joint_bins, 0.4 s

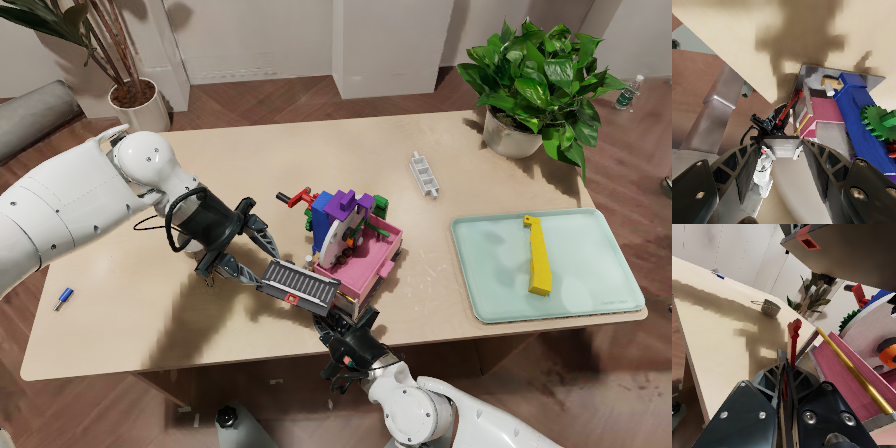R joints -86 -52 31 -104 -1 7 -19, 377 30 46, 75 60 -26, 64 -59 48, 0. L joints -4 -47 26 -71 127 16 74, 411 114 170, -30 -63 -71, 90 -43 1, 46. Camera 83 16 816, 53 -2 -85, -5 -100 0

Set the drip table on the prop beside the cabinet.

128 128 128 128 128 128 128 0 144 97 125 167 125 150 145 2
